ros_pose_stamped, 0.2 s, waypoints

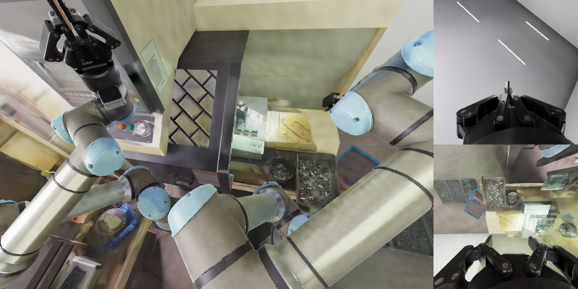R 374 -350 538, 47 -1 -88, 3 100 0, 88. L 134 222 932, -17 -36 92, 71 -69 -14, 4. Camera -116 -78 997, 53 21 -82, 22 -97 -11
right_pose: {position: {x: 0.3738, y: -0.3495, z: 0.5380}, orientation: {x: 0.015, y: 0.970, z: -0.003, w: 0.241}}
right_gripper: {position: 0.0876}
left_pose: {position: {x: 0.1342, y: 0.2224, z: 0.9321}, orientation: {x: 0.149, y: 0.136, z: -0.907, w: 0.370}}
left_gripper: {position: 0.0039}

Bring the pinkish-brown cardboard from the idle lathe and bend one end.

left_pose: {position: {x: 0.1333, y: 0.2233, z: 0.9339}, orientation: {x: 0.152, y: 0.131, z: -0.907, w: 0.371}}
left_gripper: {position: 0.0000}
